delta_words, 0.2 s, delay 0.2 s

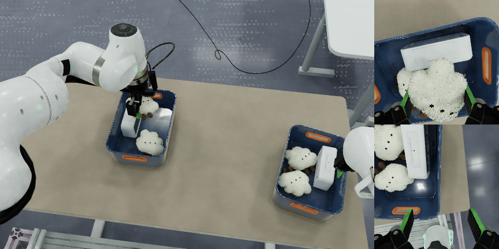R 474 891 409, 0 100 0, 94 0 -35, 89. L -155 939 699, 0 100 1, 30 -1 95, 78. Camera 1064, 0 83 56, 100 0 0

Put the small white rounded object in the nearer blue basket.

R right 0 L right 42 up 2 away 17 cw 1 close 41
